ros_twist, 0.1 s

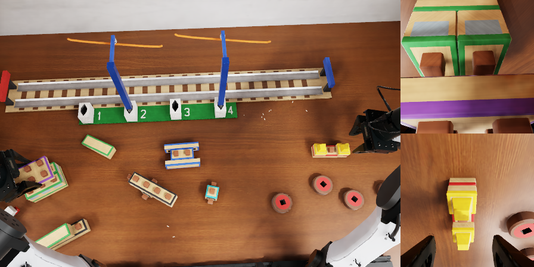R 313 -392 89, 1 28 -96, -100 4 0, 48. L 263 440 83, 25 -43 -87, 89 46 3, 64. Camera 29 22 899, 37 -1 -93, -4 -100 0

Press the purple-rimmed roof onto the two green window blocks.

right_twist: {linear: {x: 0.002, y: 0.004, z: 0.000}, angular: {x: 0.00, y: 0.00, z: 0.00}}
right_gripper: {position: 0.048}
left_twist: {linear: {x: 0.000, y: 0.000, z: 0.000}, angular: {x: 0.00, y: 0.00, z: 0.00}}
left_gripper: {position: 0.023}
